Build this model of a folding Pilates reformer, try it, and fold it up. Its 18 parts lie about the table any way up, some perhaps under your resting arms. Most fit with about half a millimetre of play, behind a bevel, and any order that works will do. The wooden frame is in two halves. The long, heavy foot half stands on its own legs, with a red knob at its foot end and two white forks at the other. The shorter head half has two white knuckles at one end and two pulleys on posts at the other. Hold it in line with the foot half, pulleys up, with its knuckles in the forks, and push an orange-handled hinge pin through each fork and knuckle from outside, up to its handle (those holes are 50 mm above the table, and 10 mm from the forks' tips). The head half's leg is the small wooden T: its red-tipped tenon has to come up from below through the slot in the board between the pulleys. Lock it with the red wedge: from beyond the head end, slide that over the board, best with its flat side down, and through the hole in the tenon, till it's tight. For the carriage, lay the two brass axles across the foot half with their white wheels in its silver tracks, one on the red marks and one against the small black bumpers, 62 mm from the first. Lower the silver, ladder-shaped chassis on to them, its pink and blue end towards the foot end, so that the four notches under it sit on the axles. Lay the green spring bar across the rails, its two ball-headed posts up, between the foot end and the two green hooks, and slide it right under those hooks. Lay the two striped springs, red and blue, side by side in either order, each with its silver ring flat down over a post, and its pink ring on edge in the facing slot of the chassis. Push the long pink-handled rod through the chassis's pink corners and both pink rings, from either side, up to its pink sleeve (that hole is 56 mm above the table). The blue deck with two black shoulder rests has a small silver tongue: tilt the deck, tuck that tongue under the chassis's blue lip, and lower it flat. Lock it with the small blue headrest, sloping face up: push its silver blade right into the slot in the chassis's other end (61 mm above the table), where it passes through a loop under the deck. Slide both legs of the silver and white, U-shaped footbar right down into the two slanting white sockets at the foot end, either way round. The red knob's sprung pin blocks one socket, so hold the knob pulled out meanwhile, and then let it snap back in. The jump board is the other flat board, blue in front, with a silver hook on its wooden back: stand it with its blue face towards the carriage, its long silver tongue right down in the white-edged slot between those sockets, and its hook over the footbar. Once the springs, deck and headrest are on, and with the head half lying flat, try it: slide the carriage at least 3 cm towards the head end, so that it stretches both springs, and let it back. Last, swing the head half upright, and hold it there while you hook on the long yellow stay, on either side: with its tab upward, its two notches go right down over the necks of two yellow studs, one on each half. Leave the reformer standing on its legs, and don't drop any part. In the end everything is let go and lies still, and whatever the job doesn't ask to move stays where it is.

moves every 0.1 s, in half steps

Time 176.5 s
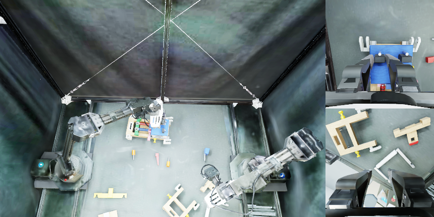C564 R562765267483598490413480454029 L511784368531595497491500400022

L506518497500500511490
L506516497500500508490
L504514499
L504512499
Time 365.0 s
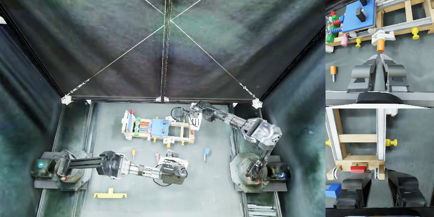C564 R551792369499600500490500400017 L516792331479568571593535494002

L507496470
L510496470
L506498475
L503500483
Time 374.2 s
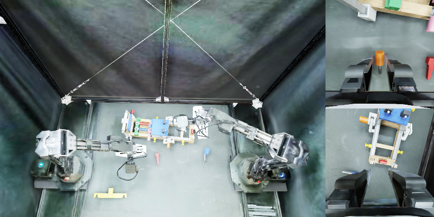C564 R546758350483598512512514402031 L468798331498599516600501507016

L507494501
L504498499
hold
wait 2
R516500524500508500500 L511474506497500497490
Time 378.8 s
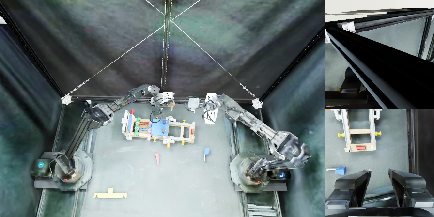C564 R560757368486598516486514402031 L523792398563577493577436493016

L499532501
L496530501
L494520500
L496510493
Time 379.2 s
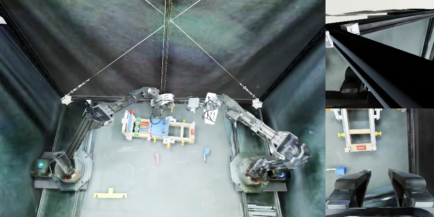C564 R560757368486598516486514402031 L523797398564577494577436493016

L496504487
L496500484
L499490482
L503480480
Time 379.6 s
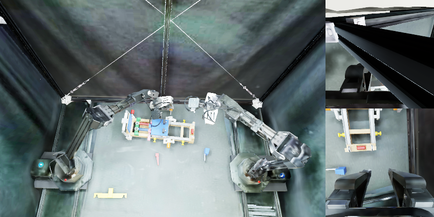C564 R560757368486598516486514402031 L522800396563578493578437494016

L501476484
L500476492
L503476494
L501478499
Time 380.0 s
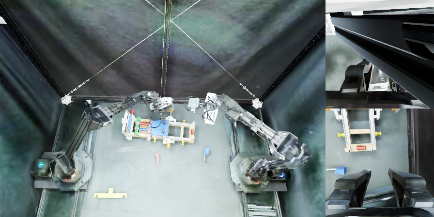C564 R560757368486598516486514402031 L522800394563578493577437494016

L503476500
L501478499
L503478500
L503482500
L501490499
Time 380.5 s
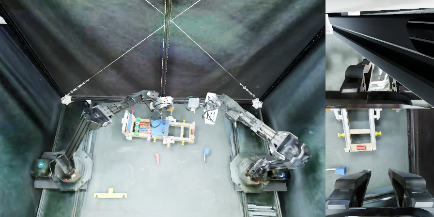C564 R560757368486598516486514402031 L522798394564577494577436494016

hold
hold
hold
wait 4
L500502500500498500490
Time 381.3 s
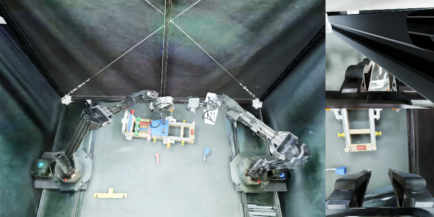C564 R560757368486598516486514402031 L522797394564577494577436494016

L499502499
L501500493
L501498493
L501500490
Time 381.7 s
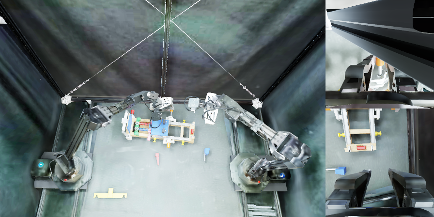C564 R560757368486598516486514402031 L522797393564577494577436495016

L500500492
L499502490
L499500490
L500500492
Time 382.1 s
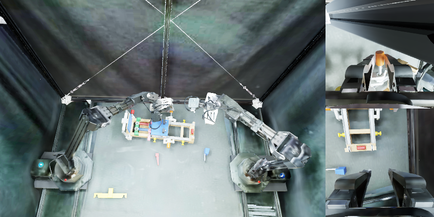C564 R560757368486598516486514402031 L522797392564577494577436495016

L501500490
L499502493
hold
hold
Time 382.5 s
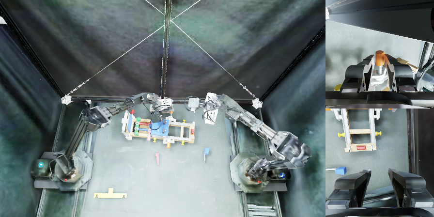C564 R560757368486598516486514402031 L522797391564577494577436495016

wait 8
L501498499
L500500497
L500498492
L500502492
L500498489
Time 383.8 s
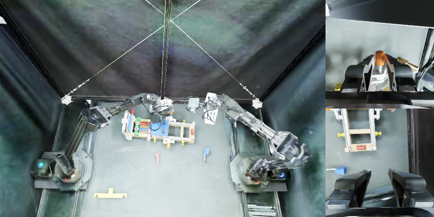C564 R560757368486598516486514402031 L522797390564577494577436495016

L500500489
L500500489
L499500490
L500498492
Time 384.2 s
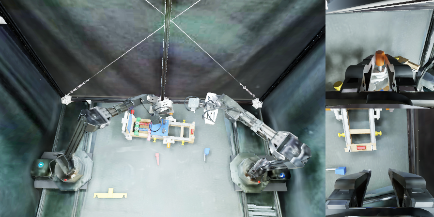C564 R560757368486598516486514402031 L522798388564577495577436495016

L500498494
hold
L503500494
L503496494
L503498494
L500500494
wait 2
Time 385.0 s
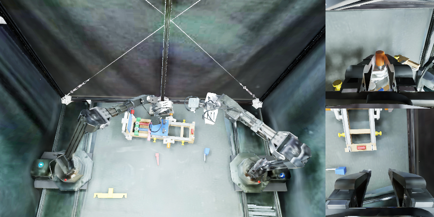C564 R560757368486598516486514402031 L522797387564577494577436495016

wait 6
L499498499
L499500496
L500500492
L500500492
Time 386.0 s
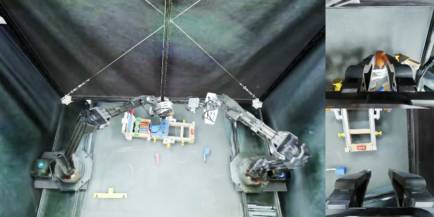C564 R560757368486598516486514402031 L522798386564577494577436495016

L500500492
L500498492
L500500492
L500500492
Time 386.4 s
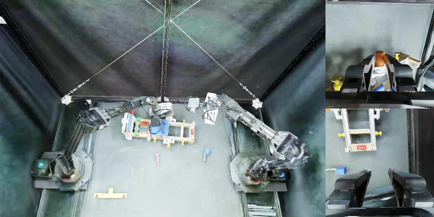C564 R560757368486598516486514402031 L522797385564577494577436495016

L500502492
L500502494
L501500493
L501500493
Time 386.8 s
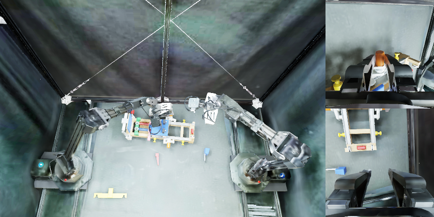C564 R560757368486598516486514402031 L521797385564577495576436495016

L500502494
L503500492
L501502493
L500502494
L500502494
L500500494
L501500499
L503500506
L504498504500502500516
L503498506499500499516
L506498506499498499512
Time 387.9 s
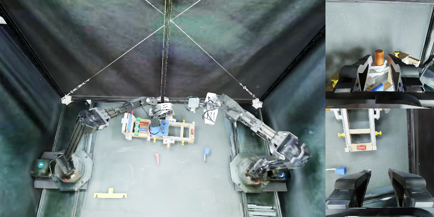C564 R560757368486598516486514402031 L522797384564577494576436495029

L503500508
L503500508
L500504508
L500502508
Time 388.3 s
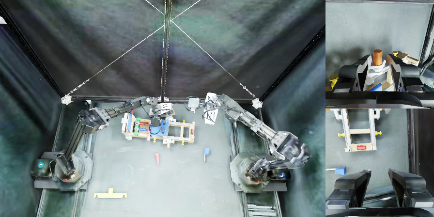C564 R560757368486598516486514402031 L522796384564576494576435495030

L499504507
L497508508
L497508506
L499508501
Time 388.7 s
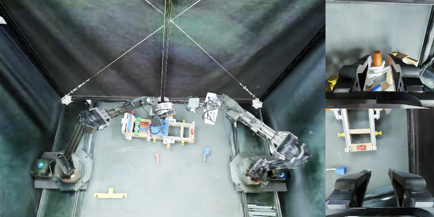C564 R560757368486598516486514402031 L522797385565576494576435495030

L497506503
L497502503
L497502503
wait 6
L490492499501500499500
L477482500501498499500
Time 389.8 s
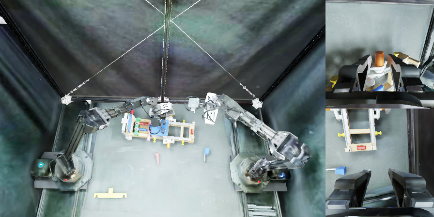C564 R560757368486598516486514402031 L521798385564577494577436496030

L467456499
L463432500
L469402489506504494500
L473384476504510493500
